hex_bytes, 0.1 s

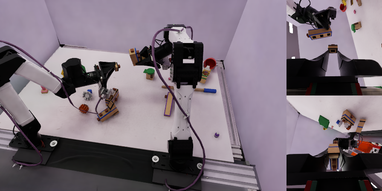R -20 515 744, -76 64 10, 17 34 -92, 31. L -139 530 713, 92 7 39, -17 96 23, 30. Camera 727, 0 71 70, 100 0 0

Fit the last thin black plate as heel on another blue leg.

800800800800800800C9B8087EE835800800800CB3
